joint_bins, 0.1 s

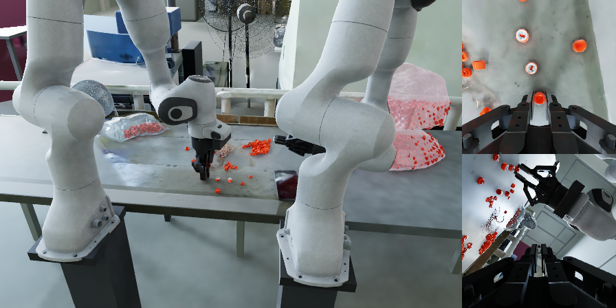R joints -31 21 -2 -159 72 89 10, 296 -220 148, 27 96 1, -55 15 82, 6. L joints -27 14 -15 -157 21 170 -3, 262 25 23, 1 0 -100, -96 27 -1, 14. Camera -701 -175 666, 86 10 -50, 12 -99 0

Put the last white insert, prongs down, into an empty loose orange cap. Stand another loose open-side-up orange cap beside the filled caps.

128 128 128 128 128 128 128 1 126 128 130 128 130 128 126 109
